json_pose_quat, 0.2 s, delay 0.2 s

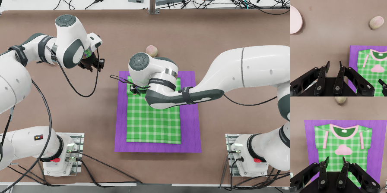R 263 45 177, 4 -4 -100, -5 -100 3, 53. L 384 308 221, 0 -1 -100, -1 -100 1, 40. Camera -39 31 1042, 32 2 -95, 0 -100 -2
{"right": {"position": [0.263, 0.045, 0.177], "rotation": [0.018, 0.999, -0.025, 0.019], "gripper": 0.053}, "left": {"position": [0.384, 0.308, 0.221], "rotation": [0.003, 1.000, -0.005, -0.001], "gripper": 0.040}}

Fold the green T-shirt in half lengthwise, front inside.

{"right": {"position": [0.254, 0.051, 0.172], "rotation": [0.005, 0.999, -0.041, 0.004]}}
